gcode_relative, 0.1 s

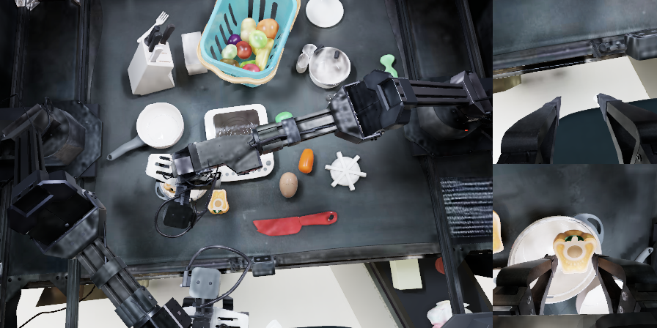R -116 180 62, 3 38 -92, 22 90 38, 42. L -375 109 83, 34 -5 -94, -12 -99 1, 38. Camera -266 26 828, 22 -1 -98, -7 -100 -1

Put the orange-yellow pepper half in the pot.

T1 G91 G1 X0.0 Y0.0 Z0.0 A0.0 B0.0 C0.0 S20.5
T2 G91 G1 X0.0 Y0.0 Z0.0 A0.0 B0.0 C0.0 S37.6
